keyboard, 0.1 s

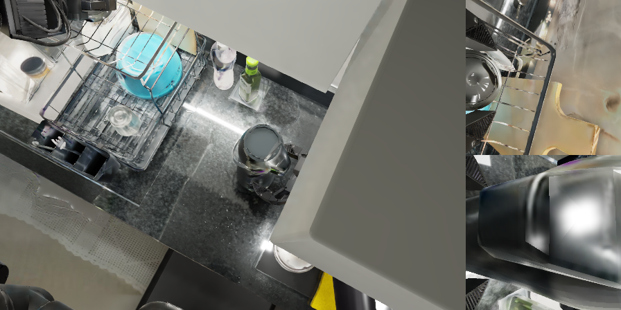R 72 877 204, -69 55 47, 56 -1 83, 103. L -313 684 548, 12 74 66, 99 -1 -16, 76. Camera 1012, 0 97 25, 100 0 0

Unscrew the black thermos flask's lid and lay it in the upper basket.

R> x40 L> f5 w2 x41
